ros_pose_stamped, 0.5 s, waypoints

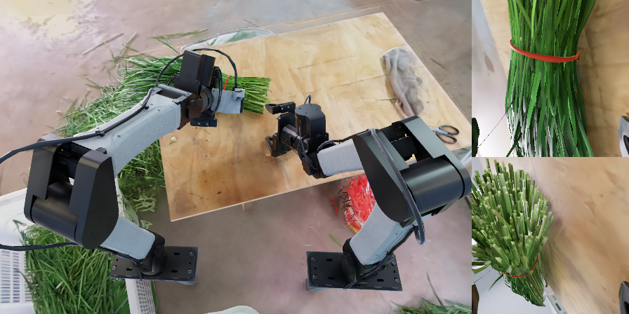R 380 -44 552, 71 53 -46, -52 -4 -85, 98. L 407 121 636, 70 -7 -71, -71 5 -71, 98. Camera -87 3 1220, 47 6 -88, 4 -100 -4
right_pose: {position: {x: 0.3800, y: -0.0444, z: 0.5520}, orientation: {x: -0.701, y: 0.488, z: -0.164, w: 0.494}}
right_gripper: {position: 0.0982}
left_pose: {position: {x: 0.4072, y: 0.1207, z: 0.6361}, orientation: {x: -0.627, y: 0.679, z: -0.285, w: 0.254}}
left_gripper: {position: 0.0982}

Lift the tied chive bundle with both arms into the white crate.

right_pose: {position: {x: 0.4112, y: -0.0304, z: 0.5572}, orientation: {x: -0.670, y: 0.481, z: -0.188, w: 0.533}}
left_pose: {position: {x: 0.4296, y: 0.1088, z: 0.6117}, orientation: {x: -0.588, y: 0.701, z: -0.298, w: 0.270}}
